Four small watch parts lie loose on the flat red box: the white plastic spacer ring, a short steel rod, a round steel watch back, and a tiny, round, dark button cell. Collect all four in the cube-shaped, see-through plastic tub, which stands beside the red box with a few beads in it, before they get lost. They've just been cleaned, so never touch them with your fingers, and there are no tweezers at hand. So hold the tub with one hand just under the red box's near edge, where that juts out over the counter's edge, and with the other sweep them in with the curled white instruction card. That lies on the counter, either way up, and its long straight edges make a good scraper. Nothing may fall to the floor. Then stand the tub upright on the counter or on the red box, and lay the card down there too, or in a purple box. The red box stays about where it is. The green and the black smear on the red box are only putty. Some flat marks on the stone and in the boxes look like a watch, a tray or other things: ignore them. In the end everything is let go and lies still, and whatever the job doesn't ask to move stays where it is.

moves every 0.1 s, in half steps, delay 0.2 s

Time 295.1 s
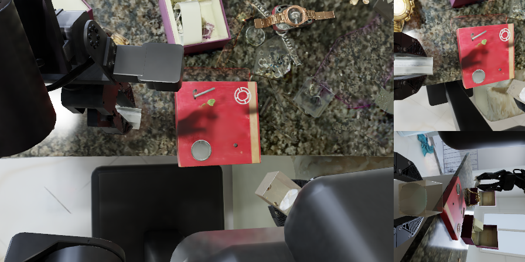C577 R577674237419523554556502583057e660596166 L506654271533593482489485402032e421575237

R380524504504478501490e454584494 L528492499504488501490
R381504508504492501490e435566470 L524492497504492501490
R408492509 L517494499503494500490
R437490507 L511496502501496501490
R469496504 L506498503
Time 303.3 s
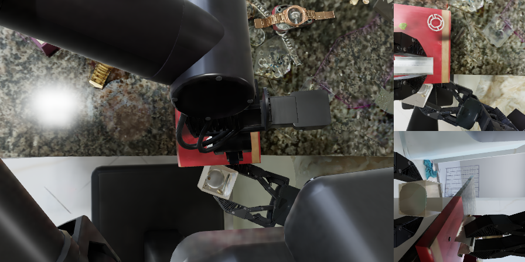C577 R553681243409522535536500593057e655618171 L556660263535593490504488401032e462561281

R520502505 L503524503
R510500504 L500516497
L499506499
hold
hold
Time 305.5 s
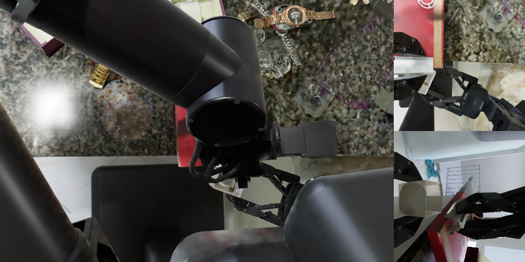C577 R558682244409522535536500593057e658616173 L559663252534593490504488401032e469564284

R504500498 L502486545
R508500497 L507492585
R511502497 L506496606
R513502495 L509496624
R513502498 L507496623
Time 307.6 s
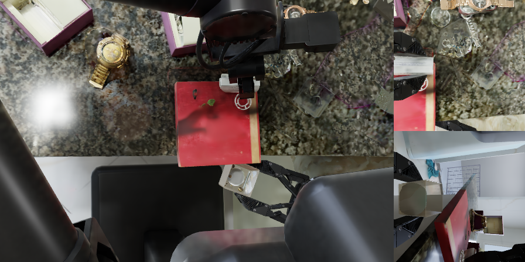C577 R563682244409522535536500593057e660614174 L562664288535593492504489401033e469565285

L500500438
L500500438
L501500439
L501500439
L501498439
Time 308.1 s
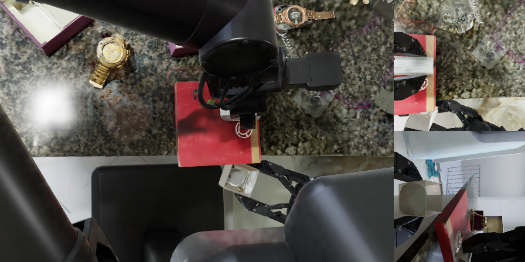C577 R563682244409522535536500593057e660614174 L562664275535593491504489401033e469565284

L501498439
L502498442
L502498442
L502498450
L501498460
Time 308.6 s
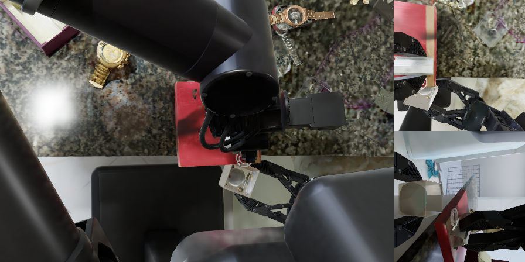C577 R563682244409522535536500593057e660614174 L562664261535593491504489401032e471565285

L499484477
L495472487
L474468520500500500490
L452474540
L430472568500498497490
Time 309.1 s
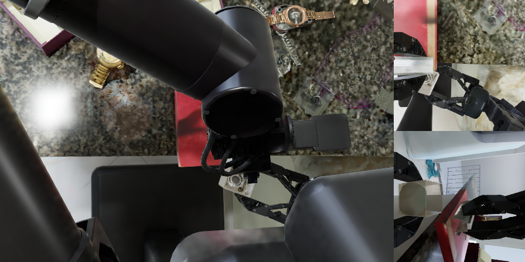C577 R563682244409522535536500593057e660614174 L561661254534593489503487401032e469564284

L413468580
L408466586499494499490
L413466583
L437472567499496499490
L455478546
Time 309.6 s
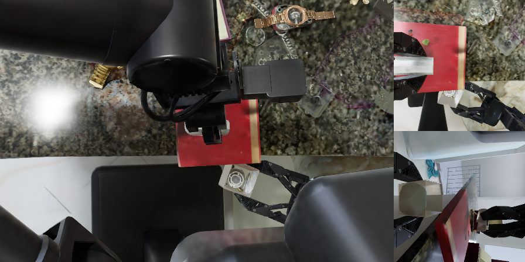C577 R563682244409522535536500593057e660614174 L541655270534593487503485401032e449563273

L478488524
L493494510
L500496503
L500496503
hold
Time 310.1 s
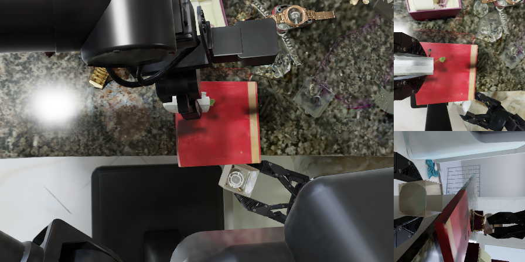C577 R563682244409522535536500593057e660614174 L534652278535593487504484401032e441565267

hold
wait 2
R499498483 L511512499
R500498465 L521524500
R499478469 L534540496
R499458480 L541550494
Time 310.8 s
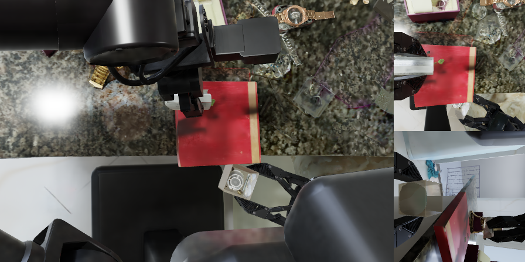C577 R563681241409522535536500593057e661612173 L535652279535593488504486401032e442565268

R495420493 L531544490
R493398496 L517534491
R492408509e509432487 L507526495
R494432519e501456487 L503524497
R496464555 L501516496
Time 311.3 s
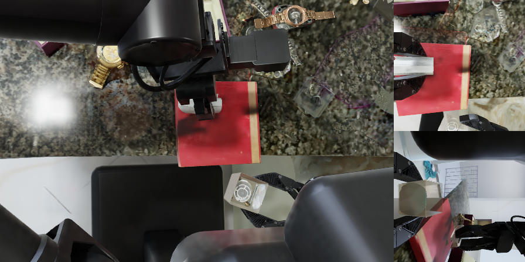C577 R561665238409522535536500593057e664600171 L542661279535593487504485401032e449568274

R494484584 L501508496
R494494605 L501504499
R494492614
R494498587e503564541
R494500557e494550524 L500504497
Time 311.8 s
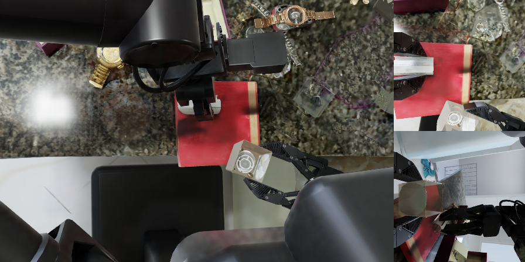C577 R560660255409523535537502593057e666603175 L542663279535593487504485401032e449570275

R497512530
R499518513
R499514504
R500504503
hold
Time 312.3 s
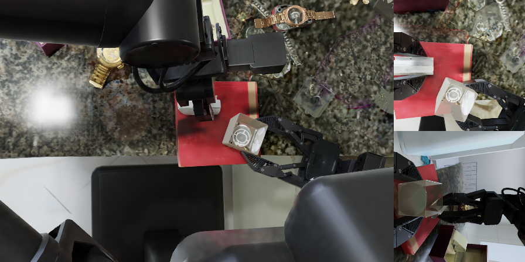C577 R559662265409522535536501593057e666612181 L542663279535593487504485401032e449570275

hold
R500500503500500500527 L500500500500500500525
R500500503500500500527 L500500500500500500525
R501500501500500500524 L500500500500500500523
R501500501500500500510 L500500500500500500511
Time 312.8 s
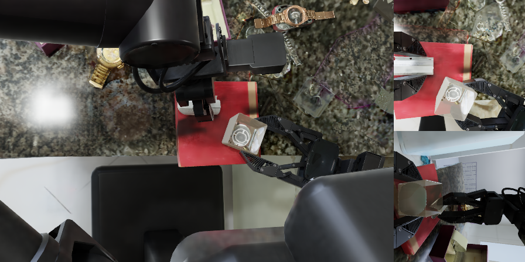C577 R559662265409522535536500593065e666613181 L542663279535593487504485401040e449570275

hold
hold
hold
hold
hold
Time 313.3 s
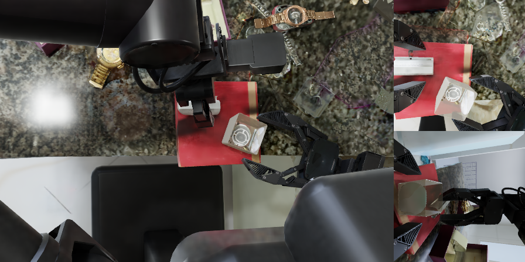C577 R559662265409522535536500593082e666612181 L542663279535593487504485401057e449569275

R513494495 L496484502
R525488490 L489468503
R543478480 L482438508
R555470475 L477418514
R548478477 L482426516
R537486483 L487444515
R519492491 L493472507
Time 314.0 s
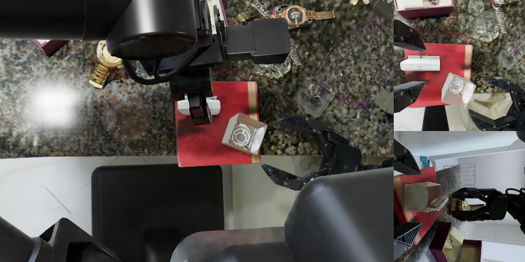C577 R568657262409521535536500593082e667604177 L538652279535593486504484401057e446565271

R507496495e492494488 L497488506
Re492500490 L499496501
L499496501
hold
hold
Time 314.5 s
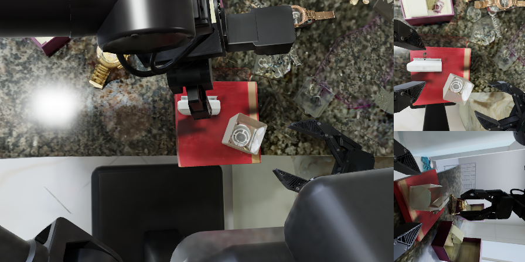C577 R572655260409522535536500593082e666599174 L537647280535593487504485401057e444562268

hold
hold
hold
hold
hold
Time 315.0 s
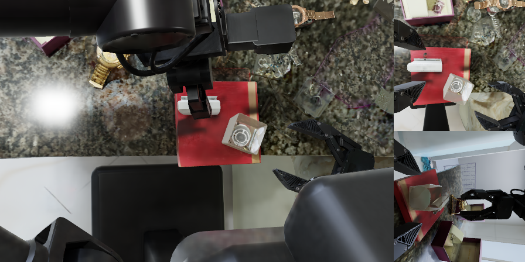C577 R572655260409522535536500593082e666599174 L537647280535593487504485401057e444562268

hold
hold
hold
hold
hold
